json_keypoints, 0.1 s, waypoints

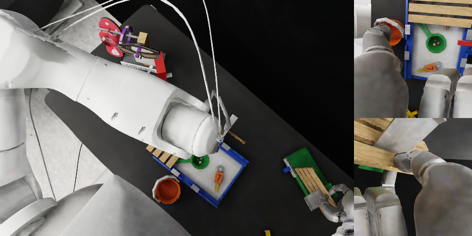R 535 -347 158, 9 26 -96, -94 35 1, 3, tips -36 -93 189, -34 -102 189, -19 -80 96, 0 -82 92, 20 -87 81. L 347 61 302, -18 42 -89, 73 -55 -41, 89, tips -56 52 199, -57 156 198, -17 78 100, 1 80 93, 21 83 84. Camera 261 25 998, 15 14 -98, 68 -73 0
{"right": {"points": [524.0, -378.2, 273.4, 545.3, -351.4, 157.8, 523.8, -343.5, 158.0], "thumb": [-36.1, -92.9, 188.7], "index": [-34.3, -102.2, 189.2], "middle": [-19.2, -79.7, 96.3], "ring": [0.2, -82.2, 92.4], "little": [20.1, -87.4, 80.9]}, "left": {"points": [368.9, 11.0, 409.2, 387.0, 30.9, 280.2, 307.2, 90.7, 324.4], "thumb": [-56.0, 52.1, 199.4], "index": [-57.4, 155.7, 197.7], "middle": [-16.7, 78.4, 100.4], "ring": [1.1, 79.8, 92.8], "little": [20.8, 82.6, 84.4]}}

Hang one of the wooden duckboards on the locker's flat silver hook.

{"right": {"points": [528.2, -378.4, 273.6, 548.7, -351.8, 158.0, 530.0, -344.7, 158.0], "thumb": [-36.1, -92.8, 188.7], "index": [-34.1, -101.5, 188.8], "little": [20.0, -87.5, 80.8]}, "left": {"points": [369.3, 10.9, 408.3, 387.5, 30.2, 278.6, 305.8, 91.3, 324.3], "thumb": [-55.7, 53.1, 199.6], "index": [-57.3, 155.4, 197.8], "ring": [1.2, 79.7, 92.9]}}
